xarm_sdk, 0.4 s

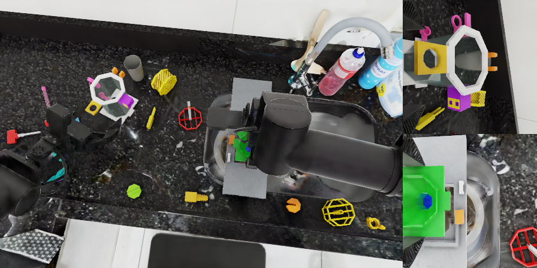R 399 -62 78, 0 0 -100, 100 -1 0, 96. L 465 359 64, 80 -34 -50, -39 -92 -1, 102. Camera 160 48 884, 31 4 -95, 12 -99 0
right.set_servo_cartesian([399.1, -62.1, 77.7, 179.7, 0.1, 89.7])
right.set_gripper_position(788)
left.set_servo_cartesian([465.4, 358.8, 64.0, -179.0, -59.7, -24.0])
left.set_gripper_position(844)

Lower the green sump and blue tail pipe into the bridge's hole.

right.set_servo_cartesian([397.9, -63.1, 48.2, 179.9, 0.2, 89.5])
right.set_gripper_position(668)
left.set_servo_cartesian([475.6, 365.8, 64.5, -178.9, -60.0, -23.8])
